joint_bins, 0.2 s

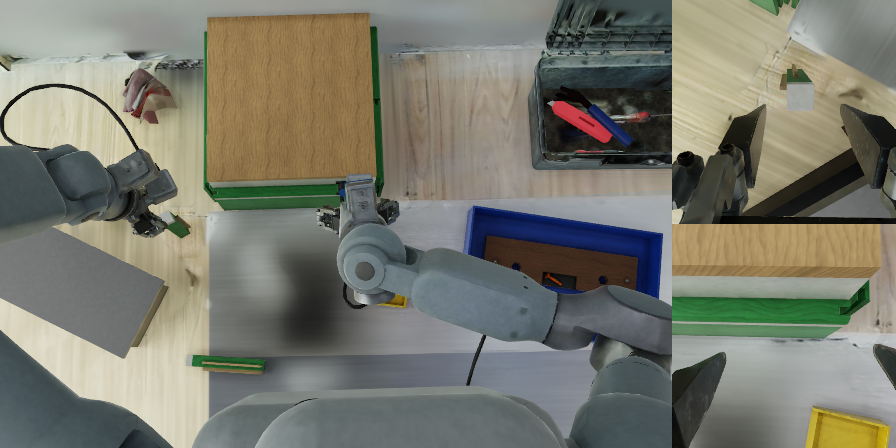R joints -39 65 -43 101 87 -20 73, 385 -12 153, 45 3 -89, 7 -100 0, 94. L joints 134 45 -40 -99 -76 13 10, 369 330 191, 6 -13 -99, -88 -47 0, 49. Camera 133 31 1330, 18 -1 -98, -3 -100 0

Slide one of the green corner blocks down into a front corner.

123 129 126 131 120 138 133 234 128 128 128 128 128 128 128 125
